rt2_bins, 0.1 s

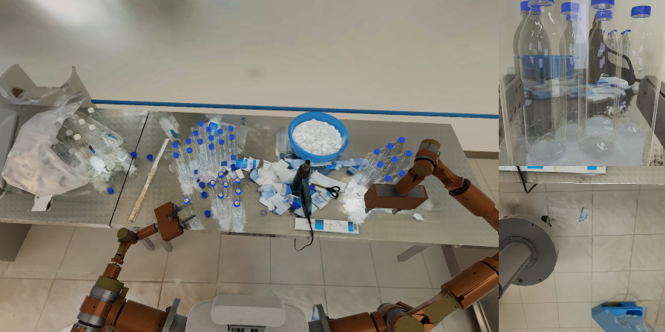R 358 -445 405, 4 -2 -100, 0 -100 2, 84. L 456 276 118, 44 -87 21, -90 -45 1, 53. Camera -82 0 1304, 56 1 -83, 4 -100 1

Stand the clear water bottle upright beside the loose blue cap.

0 128 128 128 128 128 128 0 128 128 127 128 128 128 114
